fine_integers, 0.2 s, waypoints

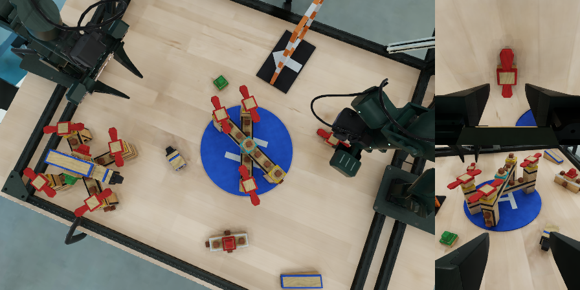R 29 -225 198, 11 87 -48, 99 -12 0, 48. L -74 269 48, -4 -25 -97, 98 -17 1, 49. Camera 158 31 766, -14 -7 -99, -38 93 -1
2936,-22490,19814,-16770,-14843,-10021,4846,-7368,26884,4773,22709,19025,-2803,4914

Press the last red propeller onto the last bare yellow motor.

2936,-22490,19814,-16770,-14845,-10021,4904,-7469,26239,2611,22658,18975,-2894,4188
